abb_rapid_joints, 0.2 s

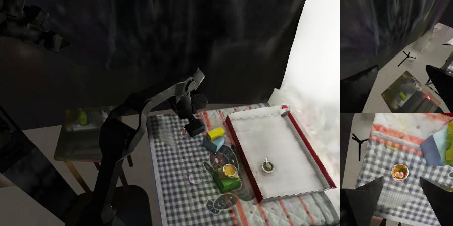R joints 3 123 103 -58 6 30, 461 -246 68, 19 -10 -98, -47 -88 0, 66. L joints 0 69 75 -45 -1 -1, 350 253 291, 77 2 -63, 2 -100 0, 86. Camera -3 -510 769, 51 38 -77, 60 -80 0
T_ROB_R: MoveAbsJ [2.7,123.5,102.8,-58.4,6.2,30.0], vmax, fine, tool0;
T_ROB_R: g_MoveTo 65.8;
T_ROB_L: MoveAbsJ [0.1,69.5,74.9,-44.9,-1.0,-0.6], vmax, fine, tool0;
T_ROB_L: g_MoveTo 85.8;

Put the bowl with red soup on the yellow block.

T_ROB_R: MoveAbsJ [2.6,125.3,101.0,-54.6,6.3,29.5], vmax, fine, tool0;
T_ROB_R: g_MoveTo 66.2;
T_ROB_L: g_MoveTo 86.0;
